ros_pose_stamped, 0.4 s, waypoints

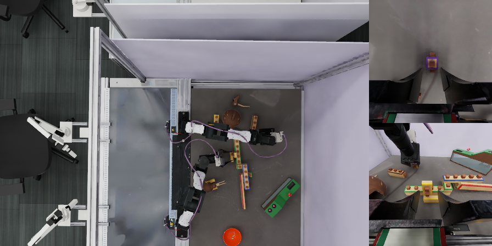R 292 126 89, 99 11 -1, 11 -99 0, 51. L 535 255 35, 69 9 -72, 12 -99 -1, 49. Camera 56 289 2009, -3 2 -100, 100 1 -3
right_pose: {position: {x: 0.2923, y: 0.1258, z: 0.0892}, orientation: {x: -0.708, y: -0.038, z: -0.704, w: 0.041}}
right_gripper: {position: 0.0515}
left_pose: {position: {x: 0.5346, y: 0.2547, z: 0.0351}, orientation: {x: -0.925, y: -0.055, z: -0.374, w: 0.027}}
left_gripper: {position: 0.0485}

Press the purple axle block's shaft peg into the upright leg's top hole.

right_pose: {position: {x: 0.2923, y: 0.1258, z: 0.0894}, orientation: {x: -0.708, y: -0.038, z: -0.704, w: 0.041}}
right_gripper: {position: 0.0521}
left_pose: {position: {x: 0.5511, y: 0.2536, z: 0.0304}, orientation: {x: -0.922, y: -0.054, z: -0.383, w: 0.020}}
left_gripper: {position: 0.0494}
